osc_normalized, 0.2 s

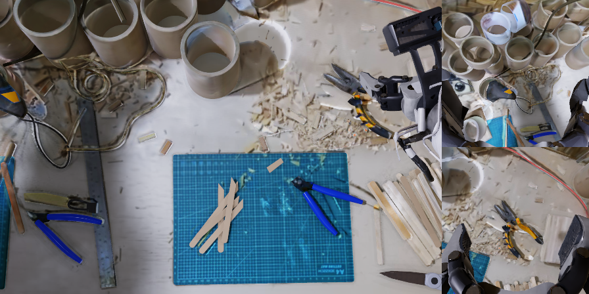R 465 -241 196, 71 17 -68, 29 -95 6, 107. L 457 335 372, 78 -24 -57, -28 -96 2, 120. Camera 218 20 952, 17 -1 -98, -3 -100 0

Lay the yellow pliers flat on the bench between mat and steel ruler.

[0.043, 0.048, -0.238, -0.118, 0.202, 0.239, -0.52, 0.000, 0.000, 0.000, 0.000, 0.000, 0.000, -1.00]
